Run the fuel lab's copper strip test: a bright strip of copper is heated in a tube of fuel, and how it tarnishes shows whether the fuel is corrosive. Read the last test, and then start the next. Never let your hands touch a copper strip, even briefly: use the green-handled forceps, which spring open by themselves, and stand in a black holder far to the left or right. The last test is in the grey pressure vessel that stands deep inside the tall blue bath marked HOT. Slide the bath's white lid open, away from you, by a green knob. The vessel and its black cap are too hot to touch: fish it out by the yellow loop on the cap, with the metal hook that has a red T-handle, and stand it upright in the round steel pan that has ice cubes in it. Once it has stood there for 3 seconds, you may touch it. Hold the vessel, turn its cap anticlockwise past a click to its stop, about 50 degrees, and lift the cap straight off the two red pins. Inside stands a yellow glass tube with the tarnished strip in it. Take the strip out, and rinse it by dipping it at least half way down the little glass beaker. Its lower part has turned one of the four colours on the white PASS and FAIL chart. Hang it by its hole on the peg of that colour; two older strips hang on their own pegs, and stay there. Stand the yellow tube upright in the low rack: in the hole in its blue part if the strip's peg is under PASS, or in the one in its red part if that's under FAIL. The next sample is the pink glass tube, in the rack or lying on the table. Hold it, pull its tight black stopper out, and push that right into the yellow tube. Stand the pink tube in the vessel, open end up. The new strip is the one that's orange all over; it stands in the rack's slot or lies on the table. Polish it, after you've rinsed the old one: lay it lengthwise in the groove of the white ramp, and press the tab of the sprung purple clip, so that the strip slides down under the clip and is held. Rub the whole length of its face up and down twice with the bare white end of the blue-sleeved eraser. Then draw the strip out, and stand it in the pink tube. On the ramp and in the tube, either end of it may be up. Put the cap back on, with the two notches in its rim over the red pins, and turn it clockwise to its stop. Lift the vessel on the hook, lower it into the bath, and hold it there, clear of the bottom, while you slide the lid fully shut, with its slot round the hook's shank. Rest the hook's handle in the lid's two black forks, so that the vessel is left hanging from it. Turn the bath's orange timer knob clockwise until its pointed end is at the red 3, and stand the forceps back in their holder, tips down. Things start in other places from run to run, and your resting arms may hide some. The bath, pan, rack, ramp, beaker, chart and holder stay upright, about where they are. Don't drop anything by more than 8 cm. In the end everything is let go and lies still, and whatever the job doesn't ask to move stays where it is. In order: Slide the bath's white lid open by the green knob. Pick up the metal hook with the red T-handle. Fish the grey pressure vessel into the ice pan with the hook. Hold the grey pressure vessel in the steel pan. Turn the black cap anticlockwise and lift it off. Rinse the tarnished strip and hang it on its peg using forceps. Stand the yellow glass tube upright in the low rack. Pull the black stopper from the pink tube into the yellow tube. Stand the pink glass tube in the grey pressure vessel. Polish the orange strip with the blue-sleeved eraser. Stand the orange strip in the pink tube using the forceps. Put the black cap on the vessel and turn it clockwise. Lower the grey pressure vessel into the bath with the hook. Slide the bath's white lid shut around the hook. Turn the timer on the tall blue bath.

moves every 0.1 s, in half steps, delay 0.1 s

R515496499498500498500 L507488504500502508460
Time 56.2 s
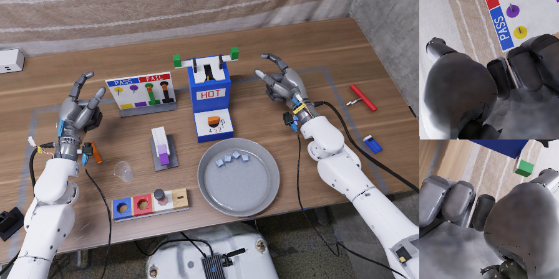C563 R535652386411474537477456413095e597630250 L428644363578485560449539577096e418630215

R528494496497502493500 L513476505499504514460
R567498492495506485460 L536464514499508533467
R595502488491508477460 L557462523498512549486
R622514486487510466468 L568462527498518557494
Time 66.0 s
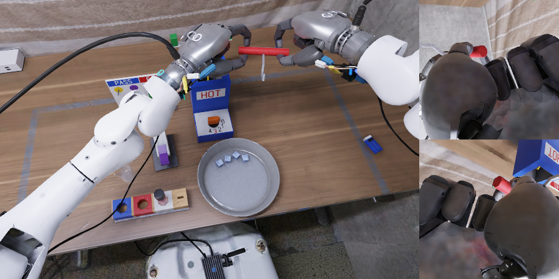C563 R540619368452585522497523403016e630581253 L522617368567565537504447585016e421611252

hold
R500500500500500500528
R500500500500500500528
R502500500500500500520
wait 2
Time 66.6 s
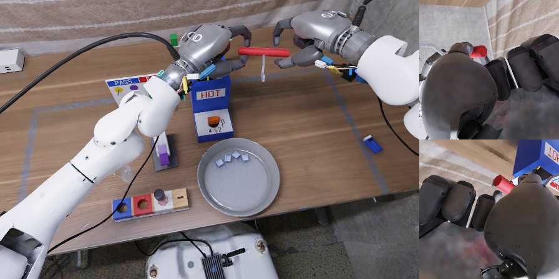C563 R540619367452585522497523403037e630580253 L522618368567565536505447585016e421611251

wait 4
R505490497 L500500500502498500490
R511478494 L500500500506496501490
R515470495501498496500 L501500496520488504490
R517470496501494494500e501528488 L502502492529480506490
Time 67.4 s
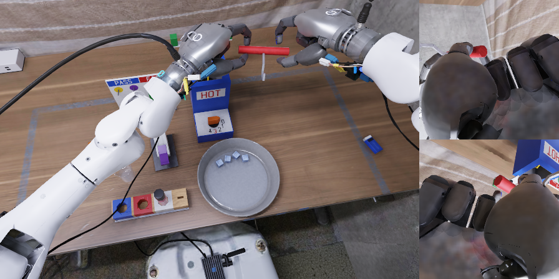C563 R541615367452585521498523403037e630578252 L521616369564563544502441581016e422613250

R504478501495484487500e495516515 L508506481541472509490
R492484510488476481500 L509508477549468509490
R482482519489466465500 L516512473551468509490
R471486520489460455500e435558611 L513518478553466511490
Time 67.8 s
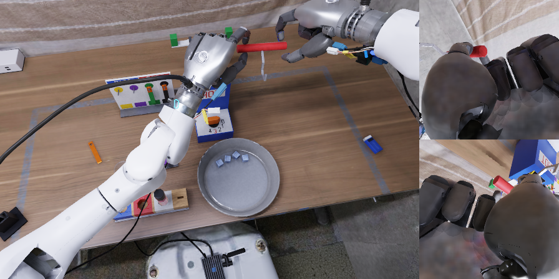C563 R542614367463593510515516402037e626580259 L521614366547545576492416554016e429621245

R450484516492458445500e412546630 L512522482549466511490
R439480509494460441500 L514520485545470510490
R440478503499470447500 L510518490531478507490
R451482500503480449500 L503522497519484506490
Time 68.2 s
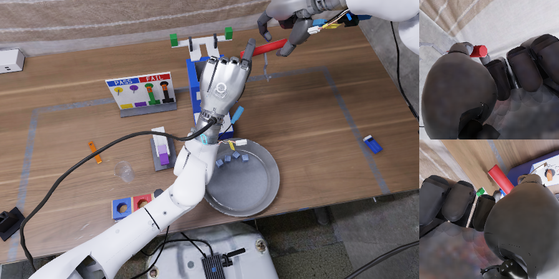C563 R535613368502600500542499409037e613585278 L523616363527519594489403523016e443627244

R462492494504486462500 L498512500509490504490
R469496493504490474500e474462533 L500508500
R486500497501496486500e495466515
R495498497501498494500
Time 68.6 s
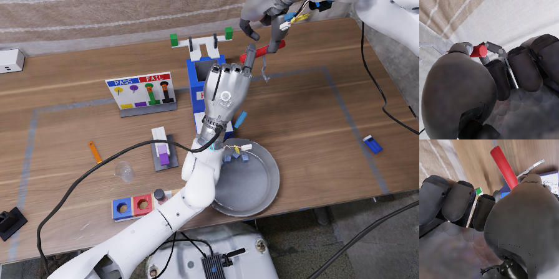C563 R530612368521598503547493412037e605582287 L523617363523516596490402519016e448628244

hold
hold
hold
hold
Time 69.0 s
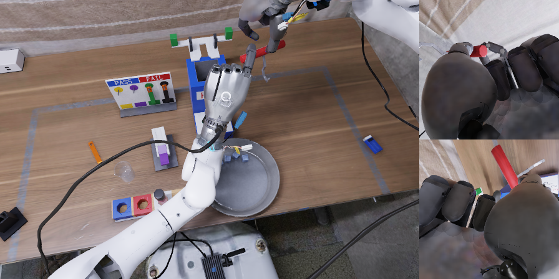C563 R530612367522597503547492412037e605580287 L523618363522516596490402519016e448628244

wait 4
R502516502500502502500
R503534505
R506542501
R506536499e516490491
R504524499e516482493
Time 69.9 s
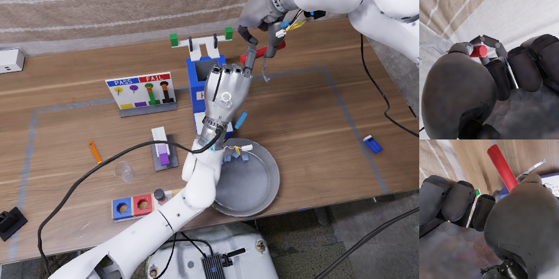C563 R530617368521598503546493412037e606581286 L523618363522516596490402519016e448628244

R506514499
R502506498498500500467
R500502498500500502467
R502500500500500500489
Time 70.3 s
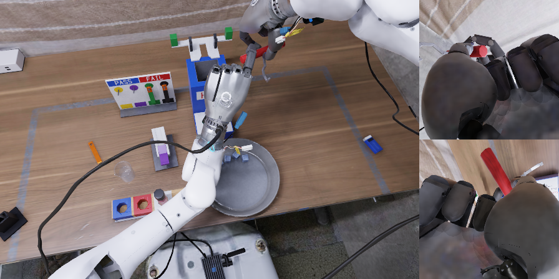C563 R531620368521598502546492412016e608579286 L523617363522516596490402518016e448628244

R502500502500500500494
R502500502500500500494
R502500502500502500494
hold
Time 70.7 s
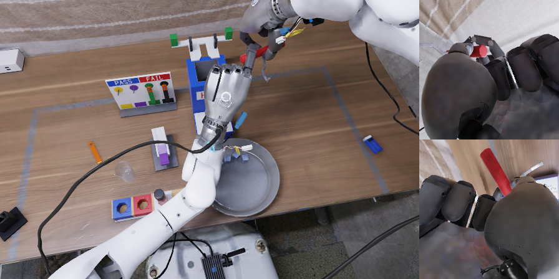C563 R531620368521598502546492412016e608579285 L523618363522516596490402519015e448628244

hold
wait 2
L500500500500502500520
L500500500500502500520
L500498500500500500513
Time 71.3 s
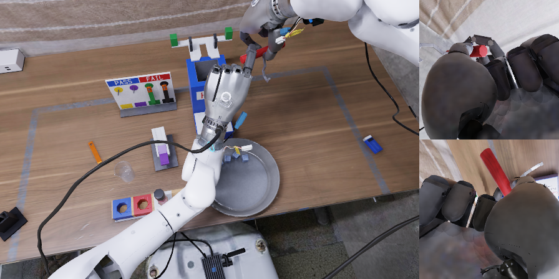C563 R531620369521598503545493411016e608579285 L523618363523516596490402519028e448628244

R497500495
R497500495
hold
hold
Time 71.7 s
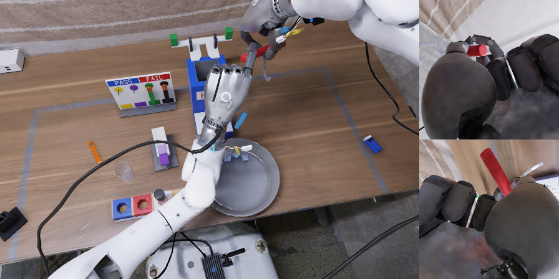C563 R531620368521598502545492411016e608579285 L523618363523516596490402519030e448628244

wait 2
L495498495
L490498488
L473500472
L462500457
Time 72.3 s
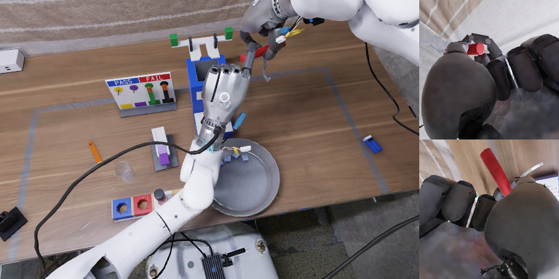C563 R531620368521598502546492411016e608579285 L521617361523516596490402518030e443629241

R491490502502494502490e506478501 L440508436492502498500
R484480507503490505490e506472501 L427512421487504495500
R461478520510478510490 L415530412473508492500e387502400
R434486529515466516490 L413540411463512490500e382484393
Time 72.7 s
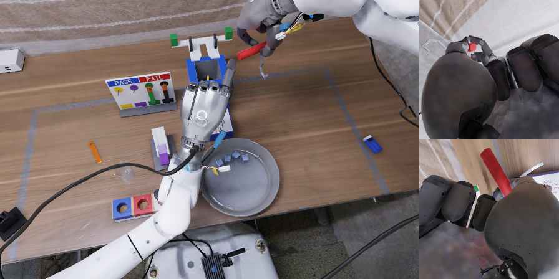C563 R527617369517598506552496414016e608577286 L509619349525523594490404526030e429629231

R424504530518456520490 L410546413455514490500
R421512532521450525490 L412544413451516489500
R428526531519450525490 L414544414449516489500
R430530532519450525490 L416546414449518489500
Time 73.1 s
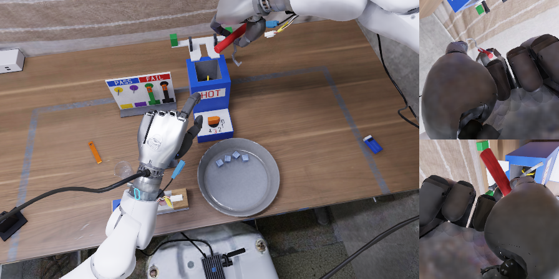C563 R511616375496597524575518437016e606578287 L492631333536550578487420558030e405620212

R425542533519450525490 L418548417449518491500
R421552534517450524490 L415550420449518491500
R442572522509466516490 L416554424453516492500
R464582513504480511490 L415560428456514495500
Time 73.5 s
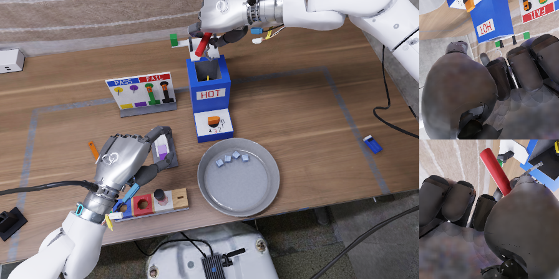C563 R496623381471590532587539471016e597581292 L475642316551571549490449585030e389597199

R486564507501492504490 L424566436464512496500
R496546501 L428570445470510498500
R500518502 L450556465480504498500
R500508500 L465540484490500500500
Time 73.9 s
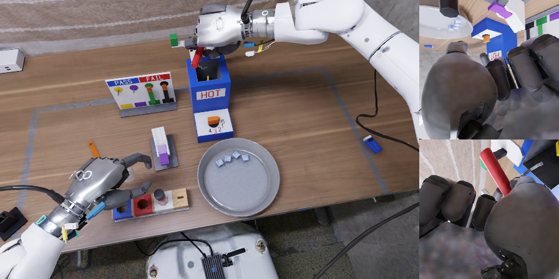C563 R493633383466588532588542477016e591584294 L461656303557578525496472596030e385584194

R498506500 L485518493
R498506500 L492508498
R500504500
R500504500
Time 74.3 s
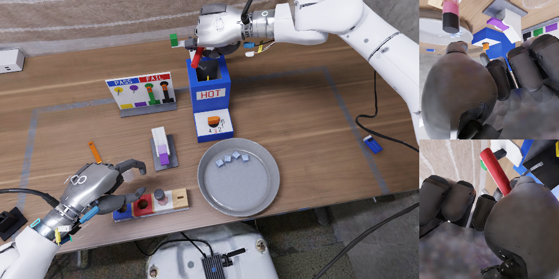C563 R493633383466588532588542477016e591584294 L460658302557579524496474596030e385584193

R500504500
hold
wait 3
R494520499499500504490
R488540497501500506490
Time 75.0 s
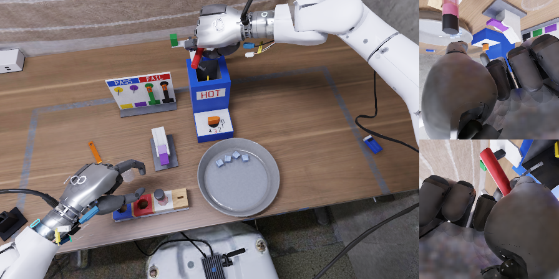C563 R493634383465588532587543477016e590584294 L459658302557579524496474596030e385584193

R493556494
R497556493
R498538498
R500524498
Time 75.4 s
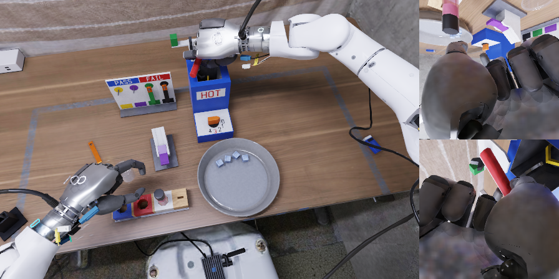C563 R492643383464588532587544477016e589588293 L459658302557579524496474596030e385584193

R511510496
R522502493
R530500492
R528498492
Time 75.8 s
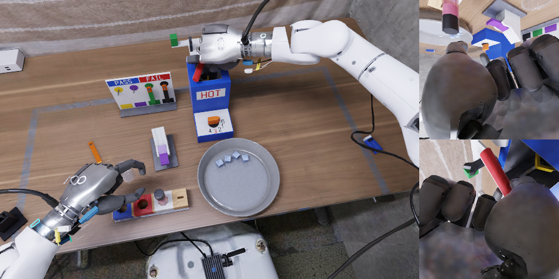C563 R495646381464588532587544477016e591589293 L459658302557579524496474596030e385584193

R517496496
R507496497
R498480500
R496468501
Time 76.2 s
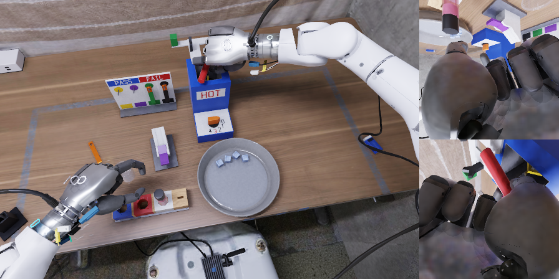C563 R497646381464588531587544477016e593589292 L459658302557579524496474596030e385584193

R497428505
R499396506
R498374508
R496366507
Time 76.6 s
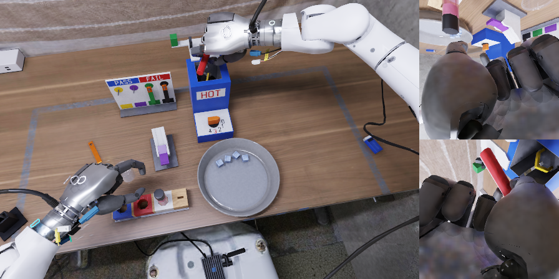C563 R497631380464588530587543476016e595583293 L459658302557579524496474596030e385584193

R499368506
R501368506
R500376508
R500384508
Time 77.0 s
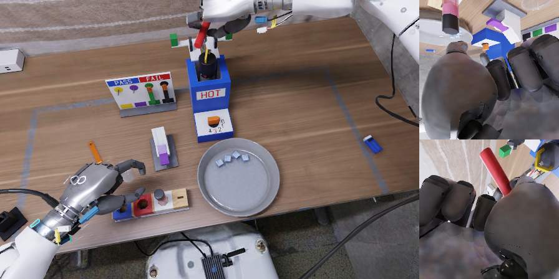C563 R497609380464588530587544476016e595575294 L459658302557579524496474596030e385584193

R499414506
R499438504
R500468502
R500482502
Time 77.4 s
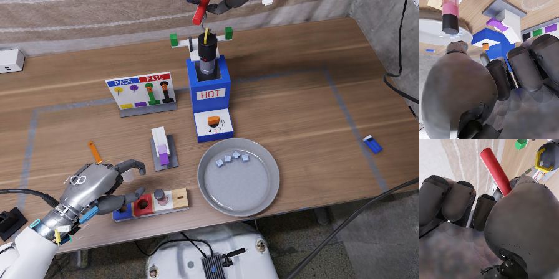C563 R496598381464588531587544477016e595570295 L459658302557579524496474596030e385584193

R500488502
R500490502
R500490502
R498492500
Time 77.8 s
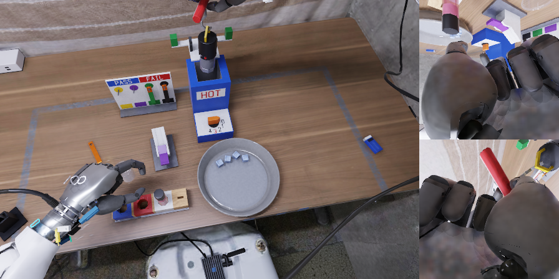C563 R497597381464588531587544477016e595569295 L459658302557579524496474596030e385584193

R498494500
hold
hold
hold
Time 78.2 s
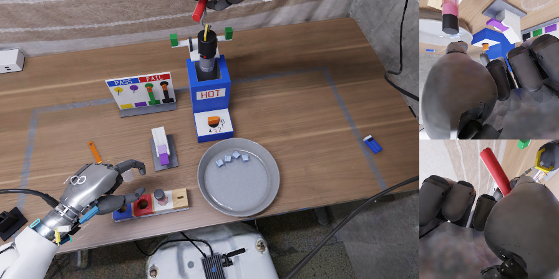C563 R496596381464588532587544477016e595569295 L459658302557579524496474596030e385584193

hold
R500496500
R500494498
R501486494
R504480493
R511468480
R515462468
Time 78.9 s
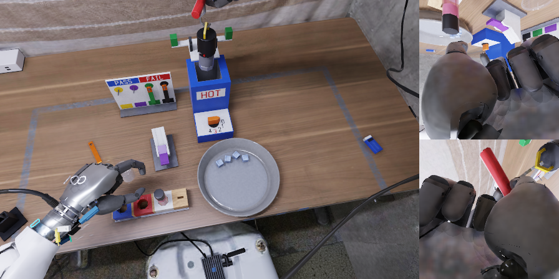C563 R496593380463588531587544477016e596568295 L459658302557579524496474596030e385584193

R524464448
R529474435
R535492414500502500490
R538508400
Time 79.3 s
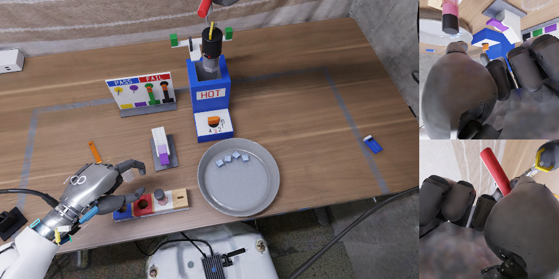C563 R501585367462587532586546476016e608569286 L459658302557579524496474596030e385584193

R542534390500510498490
R541548388501518496490
R537568385499528496490
R535578387498534498490
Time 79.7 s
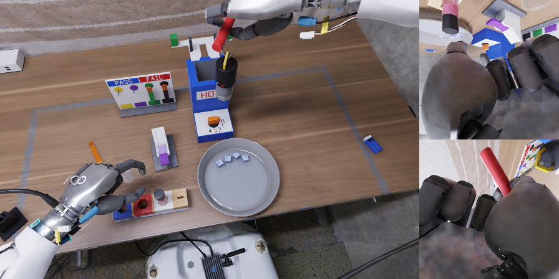C563 R509591347467587537581546465016e623571270 L459658302557579524496474596030e385584193

R557594408497552495490
R521568423501532496490e505638413
R532580399500550500490e501686384
R550602384499568504490e501698353
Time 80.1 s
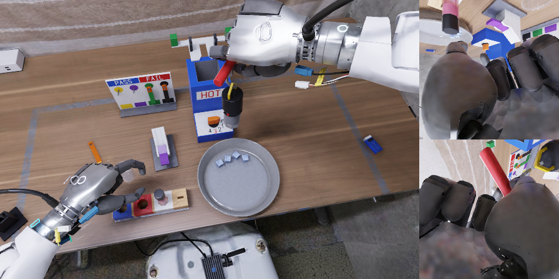C563 R508601338473588540579544458016e628579257 L459658302557579524496474596030e385584193

R571626378497586505490e501688334
R583644381494590507490e501664334
R580650378492586510490e490646346
R555640387489564512490e482620367
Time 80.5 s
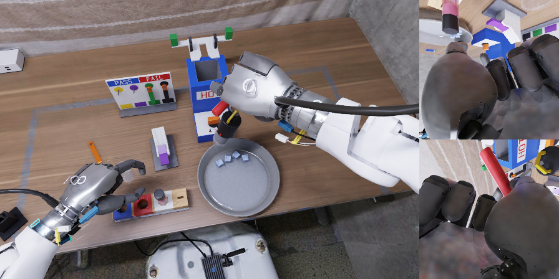C563 R516618329492585552560546435016e627600244 L459658302557579524496474596030e385584193

R525630403487540514490e474598392
R500610433486516509490e479560426
R492588461487504503490
R498550489
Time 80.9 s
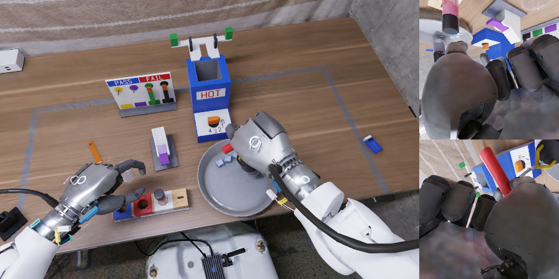C563 R519637318496587549545546423016e624613229 L459658302557579524496474596030e385584193

R497532493
R500518498
R498512498
R500524498
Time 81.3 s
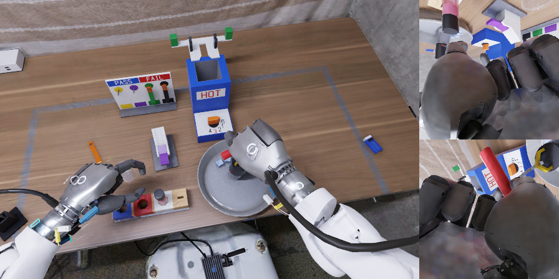C563 R519641317496587548544545422016e623615227 L459658302557579524496474596030e385584193

R499538496
R499534494
R499520494
R501508496
